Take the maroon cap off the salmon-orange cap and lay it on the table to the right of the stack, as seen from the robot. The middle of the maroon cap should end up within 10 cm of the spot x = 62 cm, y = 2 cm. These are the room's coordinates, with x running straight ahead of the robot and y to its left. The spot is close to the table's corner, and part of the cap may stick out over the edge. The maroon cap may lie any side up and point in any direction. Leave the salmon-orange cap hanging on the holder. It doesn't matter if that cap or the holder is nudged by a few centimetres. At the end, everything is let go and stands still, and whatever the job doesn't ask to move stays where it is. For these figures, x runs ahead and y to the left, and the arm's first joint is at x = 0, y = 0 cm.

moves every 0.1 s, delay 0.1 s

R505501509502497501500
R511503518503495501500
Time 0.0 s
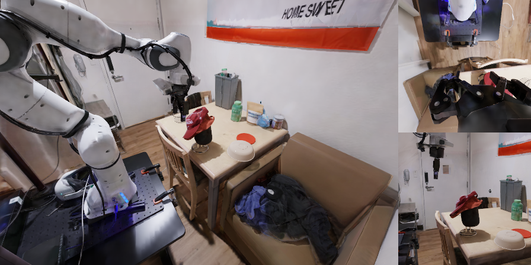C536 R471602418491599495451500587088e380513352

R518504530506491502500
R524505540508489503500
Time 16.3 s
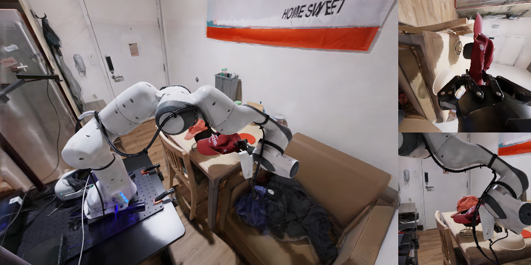C536 R547654425457537582473408528041e478562366

R507540499499503496490
R507543499500503496490
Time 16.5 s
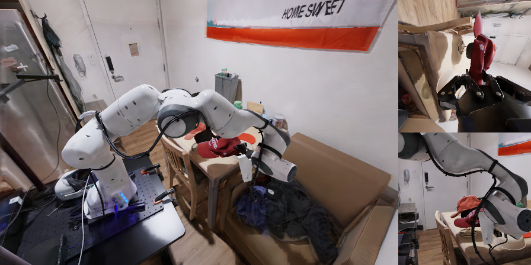C536 R547659425458538582473408529041e478565366

R508546499500503496490
R508551499500503496490
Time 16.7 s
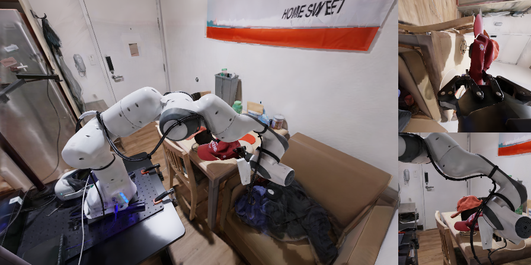C536 R547665425459538583474408529041e480569366

R507541499500503497490
R507543500500503497490
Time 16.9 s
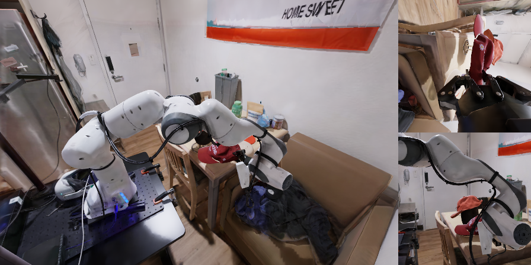C536 R547672425460538584474408529041e480572366

R507546501500503496490
R507541501499503496490
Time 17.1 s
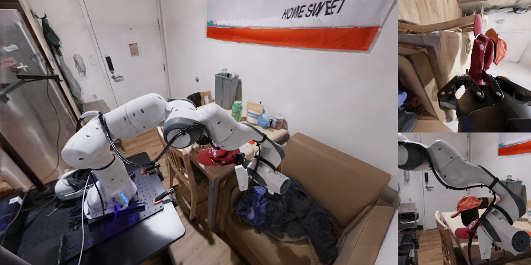C536 R547677425461538584475408530041e481576366

R504540504499502496490
R502538507500502496490
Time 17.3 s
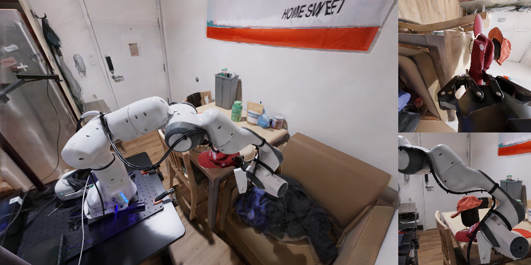C536 R547681425462538584475408530041e482578366

R500534511500502496490
R498532513500501496490
